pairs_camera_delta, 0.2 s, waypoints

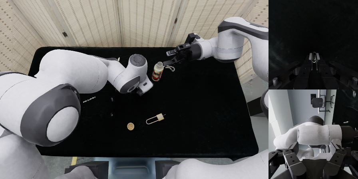R 157 -146 686, -96 26 -11, 0 40 92, 70. L 19 5 904, 1 39 92, -77 59 -24, 7. Camera 852, -1 -40 -92

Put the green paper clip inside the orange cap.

R: position x=+0 y=+0 z=+0 grip=+1 | L: position x=-2 y=-1 z=-14 rotation rx=-0.5 ry=-0.4 rz=+0.1 grip=-7
